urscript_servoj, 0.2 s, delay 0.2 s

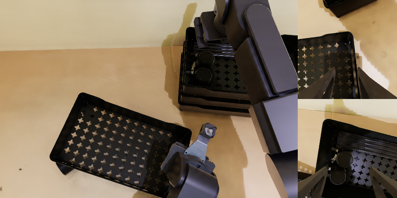R joints -63 -1 21 -41 -17 -7 88, 666 -124 214, 24 2 -97, 12 -99 1, 74. L joints 15 8 -40 91 -16 12 -83, 415 -41 88, 52 1 -85, -39 -89 -24, 38. Camera 279 36 692, 43 1 -90, 0 -100 -1
servoj([-1.0977, -0.0102, 0.3641, -0.7138, -0.2938, -0.1221, 1.5290]) # right
rq_move(66) # right
servoj([0.2643, 0.1415, -0.6942, 1.5868, -0.2709, 0.2091, -1.4567]) # left
rq_move(158) # left

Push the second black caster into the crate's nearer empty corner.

servoj([-1.0968, -0.0247, 0.3667, -0.6421, -0.3003, -0.0979, 1.4842]) # right
rq_move(61) # right
servoj([0.2905, 0.1844, -0.6872, 1.4896, -0.2734, 0.2216, -1.3994]) # left
rq_move(155) # left
